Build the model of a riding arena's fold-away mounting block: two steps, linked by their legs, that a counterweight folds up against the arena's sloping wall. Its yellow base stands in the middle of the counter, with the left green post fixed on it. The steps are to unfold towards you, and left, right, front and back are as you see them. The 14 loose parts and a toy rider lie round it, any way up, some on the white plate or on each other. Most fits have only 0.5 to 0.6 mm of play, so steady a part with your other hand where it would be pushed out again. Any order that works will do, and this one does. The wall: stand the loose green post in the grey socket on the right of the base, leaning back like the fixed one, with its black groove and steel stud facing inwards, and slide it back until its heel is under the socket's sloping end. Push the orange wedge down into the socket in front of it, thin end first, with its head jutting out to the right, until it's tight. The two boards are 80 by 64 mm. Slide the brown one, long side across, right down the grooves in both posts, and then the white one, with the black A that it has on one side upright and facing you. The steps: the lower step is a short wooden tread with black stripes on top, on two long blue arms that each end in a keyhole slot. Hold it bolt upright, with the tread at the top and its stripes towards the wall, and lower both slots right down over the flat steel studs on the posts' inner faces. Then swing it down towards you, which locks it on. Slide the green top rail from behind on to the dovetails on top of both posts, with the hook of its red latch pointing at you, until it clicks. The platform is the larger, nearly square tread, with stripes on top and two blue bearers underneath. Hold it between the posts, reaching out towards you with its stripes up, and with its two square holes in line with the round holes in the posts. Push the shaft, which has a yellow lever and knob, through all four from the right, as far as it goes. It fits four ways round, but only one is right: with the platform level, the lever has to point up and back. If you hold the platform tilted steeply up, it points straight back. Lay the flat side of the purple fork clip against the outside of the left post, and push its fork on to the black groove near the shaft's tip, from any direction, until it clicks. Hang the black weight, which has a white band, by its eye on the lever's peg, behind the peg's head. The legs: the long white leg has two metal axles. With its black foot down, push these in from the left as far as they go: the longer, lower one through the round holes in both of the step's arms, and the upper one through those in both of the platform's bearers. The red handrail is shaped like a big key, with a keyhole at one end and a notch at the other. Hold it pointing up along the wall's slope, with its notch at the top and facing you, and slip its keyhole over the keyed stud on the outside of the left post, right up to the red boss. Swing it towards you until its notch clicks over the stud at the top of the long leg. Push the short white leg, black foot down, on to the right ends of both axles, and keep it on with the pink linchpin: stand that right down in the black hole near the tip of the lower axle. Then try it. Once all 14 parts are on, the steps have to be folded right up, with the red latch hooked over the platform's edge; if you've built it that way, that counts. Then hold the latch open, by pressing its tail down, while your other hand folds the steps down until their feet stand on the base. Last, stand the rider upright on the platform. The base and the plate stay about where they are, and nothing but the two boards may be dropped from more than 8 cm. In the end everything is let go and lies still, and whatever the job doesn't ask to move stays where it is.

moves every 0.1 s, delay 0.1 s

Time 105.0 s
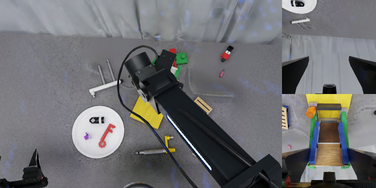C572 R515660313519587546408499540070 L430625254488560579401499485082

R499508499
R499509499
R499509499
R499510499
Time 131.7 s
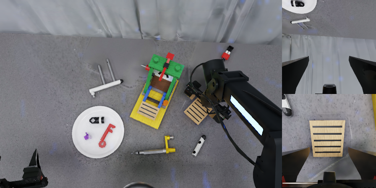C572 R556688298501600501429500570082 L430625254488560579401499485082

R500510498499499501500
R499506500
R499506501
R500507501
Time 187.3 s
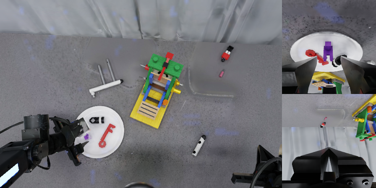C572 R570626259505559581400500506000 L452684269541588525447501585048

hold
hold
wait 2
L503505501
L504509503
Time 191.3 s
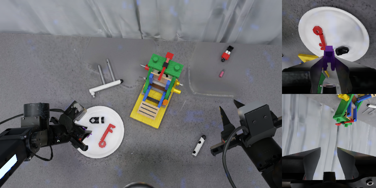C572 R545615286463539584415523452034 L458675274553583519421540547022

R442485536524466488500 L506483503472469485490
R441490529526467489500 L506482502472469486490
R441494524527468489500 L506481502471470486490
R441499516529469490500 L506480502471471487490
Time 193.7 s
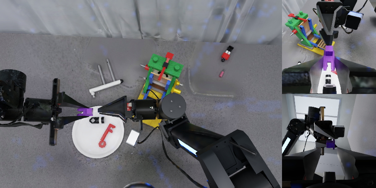C572 R471637281401492492492599507034 L465641281583554510508506400022

R500503500
hold
hold
hold
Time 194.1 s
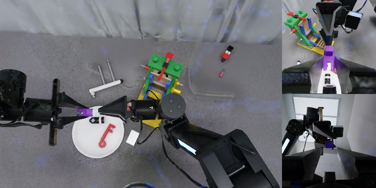C572 R471638281401492492492600505034 L464641281583555509507505400022

hold
R494500500
R489500500500501500500
R487500499
R490500500
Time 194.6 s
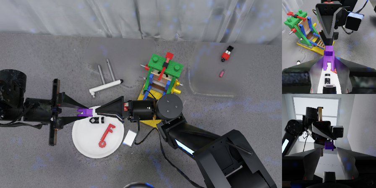C572 R468638280401492492492600504034 L464641281583555509507505400022

R493500501501501501500
R493500501
R492499500
R492497500
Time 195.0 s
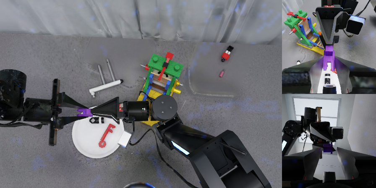C572 R465638280401492493491599505034 L464641281583555509507505400022

R494499501
R497500501
hold
hold
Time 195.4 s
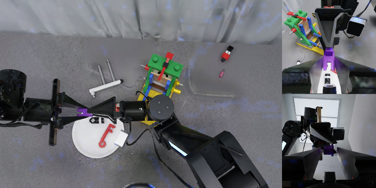C572 R464638280401492493491600505034 L464641281583555509507505400022

hold
R499500500501500500465
R499500500500500500465
R500500500500500500479
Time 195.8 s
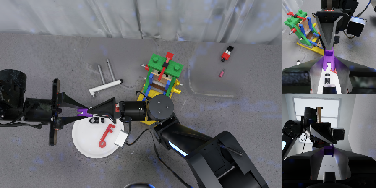C572 R464638280401492493491599505019 L464641281583556509507505400022

R500500500500500500481
R500500500500500500482
R500500500500500500482
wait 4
L500499500500500499515
L500499500500500499515
L500499500500500499513
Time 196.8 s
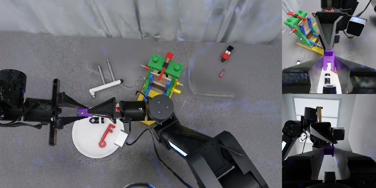C572 R464638280401492493491599505019 L464641281583555509508505400034

hold
hold
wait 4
L489493499
L479486498
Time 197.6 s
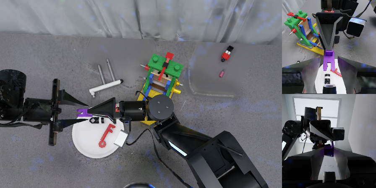C572 R464638280401492493491599505019 L463640281583555509507505400035

L475484497
L479486495
L488493496
L495499496
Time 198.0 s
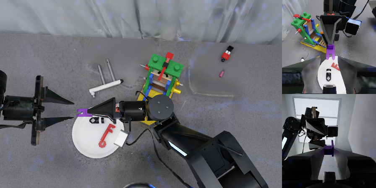C572 R464638280401492493491599505019 L455634281584554510509506401035

L500502497
L500502498
L500502498
L500502498
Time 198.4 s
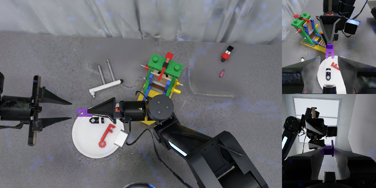C572 R464638280401492493491599505019 L455634280584554510508506400035

hold
hold
hold
hold
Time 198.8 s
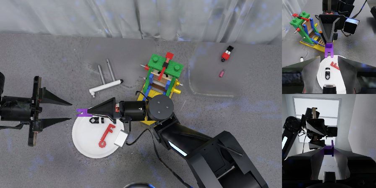C572 R464638280401492493491599505019 L455635280583555509507505400035

hold
L500498496506503504500
L499497491511506508500
L497495488519510513500
L495495487523512515500
R495503513498506498490 L493496485526514519500
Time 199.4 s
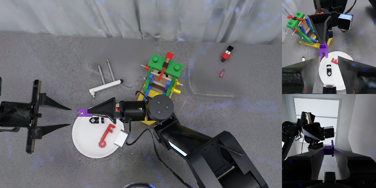C572 R464638280401492493491599505019 L455634275576564511495523403035

R491507525496512496490 L491496485528516521500
R488514539493519492490 L489496486530517523500
R487520545492522489490 L488497487530517524500
R490530551491526483490 L485497488530516526500
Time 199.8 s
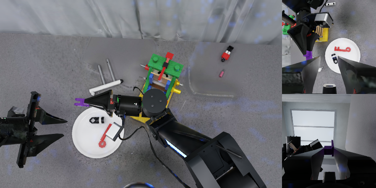C572 R459641293401500513500600500019 L452632267560578521466547419035

R493537554491529479490 L484496490530516526500
R502543548492529474490 L482495493529516527500
R509545541493527471490 L481494494529515528500
R517542532495524467490 L479493494528514530500
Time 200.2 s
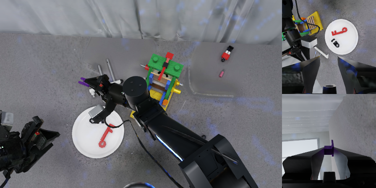C572 R458655311416530546527595487019 L446632261538585538435553445035

R523540525495522465490 L479491495528513530500
R529535515496518464490 L478489496527512531500
R534531509496516463490 L477487497526511532500
R538522502497513461490 L478486498524508530500
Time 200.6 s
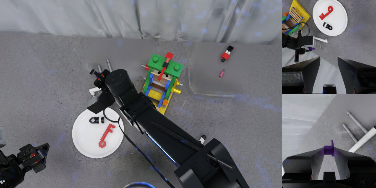C572 R467667319451562562561575473019 L439630256514580558411536472035

R540515498497511460490 L479486498522507528500
R542507493497508460490 L482486499519505524500
R543502491497506461490 L484486500517503521500
R540495490497504463490 L487487501514502517500
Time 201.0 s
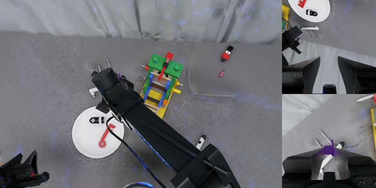C572 R482669318494576565585538464019 L432628253495568573402511483035

R536491489498503466490 L489487502512501514500
R532490489498501472490 L494489503508501508500
R528491490498500478490 L497490504506500504500
R524495493498500487490 L499491504505500501500
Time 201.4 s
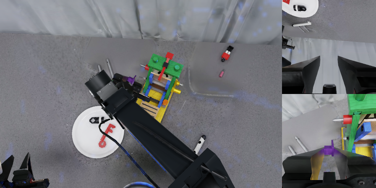C572 R494666315523574564592505461019 L430627252489563577401501485035

R522498495499500494490 L499491504504500501500
R514500498 L499491505504500501500
R506499501 L499492505504500500500
R500498501 L500492504504500500500
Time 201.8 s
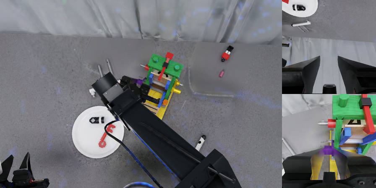C572 R500666314527573563592500461019 L430626253488561578401500485035

L500495502
L500497501
hold
hold
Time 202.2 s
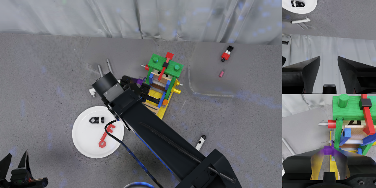C572 R500666314527573563592500461019 L430625254488560579401500485035

hold
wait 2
R502501500
R504501499501501500490
R504502502
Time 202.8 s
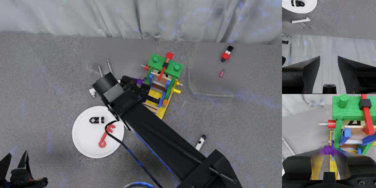C572 R500666314527573563592500461019 L430625254488560579401500485035

R503503504
R503504506
R504506505
R504506505
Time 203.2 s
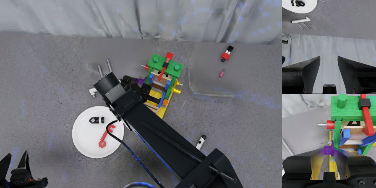C572 R501667315527572564592501461019 L430625254488560579401500485035

R503506506
R503507506
R503507506
R502505505
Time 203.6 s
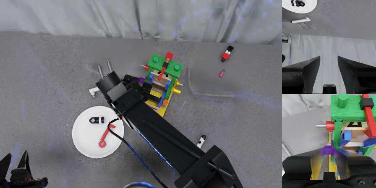C572 R502668316527572564592500461019 L430625254488560579401500485035

R502504504
R501502502
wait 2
R501502501
R501501501
R500501501500500500519
R500501501500500500519
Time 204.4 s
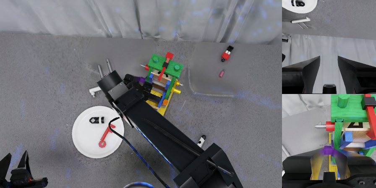C572 R502669317527572564592500461021 L430625254488560579401500485035

R500501500500500500516
hold
hold
hold
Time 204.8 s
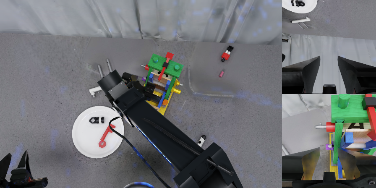C572 R502669318527572564592501461037 L430625254488560579401500485035

hold
hold
hold
R497493494
R495486487
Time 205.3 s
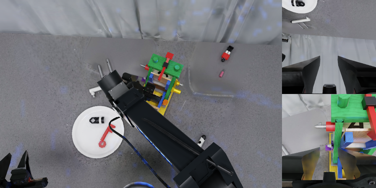C572 R502669317527572564592500461037 L430625254488560579401500485035

R493482485
R494483487
R498491493
R500497497
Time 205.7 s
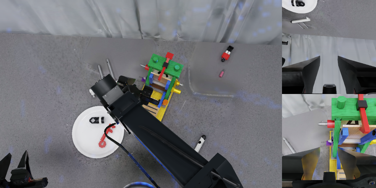C572 R500663312527572564592500461037 L430625254488560579401500485035

hold
hold
R504497500499504507500 L502494508497496494506
R507495500498508514500 L503488516494493487506
R508494499497513522500 L505485527491487480500
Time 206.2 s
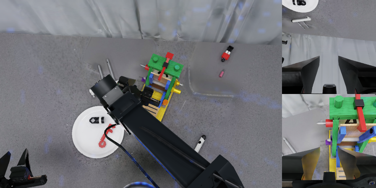C572 R501662312525575562590506457037 L430622257490563577402506482041

R507495498496516525500 L507487533488484476500
R500493494496519529500 L510492544485479473500
R495490492496522532500 L511498550482475471500
R490486491500526532500 L514509554481472472500
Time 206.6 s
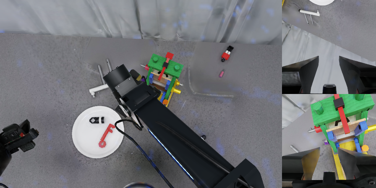C572 R503659310512583554572530437037 L433617275496577564416532456041

R488484490502529531500 L515518555480470474500
R488486486502531528500 L517531553480470478500
R489488483502533527500 L518539551479469480500
R493501475496533524500 L519548543479469484500
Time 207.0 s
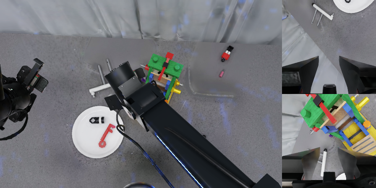C572 R500654306504585553530550419037 L439626298501589545450539423041

R495512469491533524500 L520554538480469486500
R500525462482531521500 L520560530480469489500
R503531458477529520500 L520563525480470492500
R513530456475530516500 L519568516480471494500
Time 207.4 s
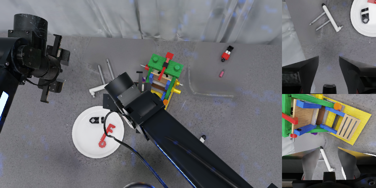C572 R500661292500594535486535407037 L447646314503597526488526404041

R521526456475531513500 L518571509481471496500
R528516459477533509500 L516567502482474498500
R532511460478535506500 L514563497483476500500
R533507460479536503500 L510555491486481501500
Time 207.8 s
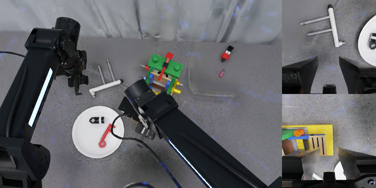C572 R512669277499600505447504415037 L453669319503600509521508402041

R531505458480536502500 L507549489487484502500
R528500458481536501500 L504538490491491502500
R527496460482536501500 L500533489493495502500
R529481475494532505500 L498521491496498502500
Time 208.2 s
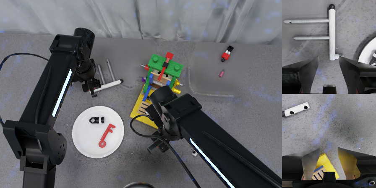C572 R525670262497598482415488448037 L456682318502600501533500406041

R532467490507528508500 L498513493497500502500
R535455508523520510500 L498508492496500502500
R536452516532515509500 L498505493496500502500
R537451515537512507500 L498506492496500502500
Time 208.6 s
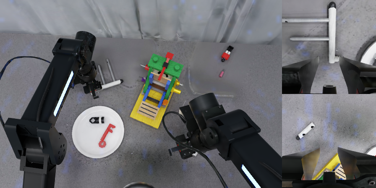C572 R539655261483598505405485473037 L456684318502600502534501406041

R539452512539511504500 L498509490495500502500
R540454507538511501500 L497508492496500502500
R540454504538511498500 L498504495
R536460500535511496500 L499501498
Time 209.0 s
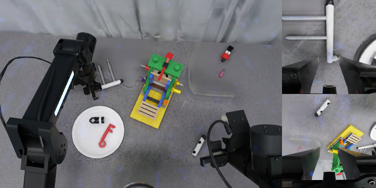C572 R554639263484584552402492483037 L456686316501600498534498406041

R532464497532510495500
R528470495525511495500
R526474494520512496500
R522481494512512497500
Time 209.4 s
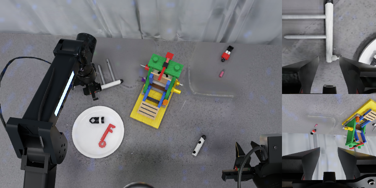C572 R566629260497564577400500496037 L455686316501600498534498406041

R518486494507512499500
R511491496504508500500
R505494499503504500500
R501494501503501500500
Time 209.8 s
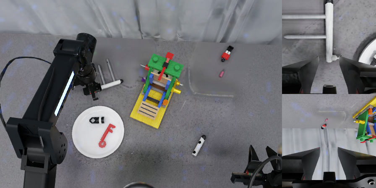C572 R570627259506561579400501507037 L455686316501600498534498406041

R500494501503500500500
R500494502503500500500
R500494502
R500495502
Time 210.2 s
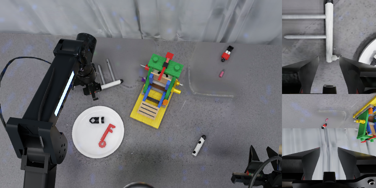C572 R570626259506560580400501507037 L455686316501600498534498406041

R500496501
R500498501
hold
hold
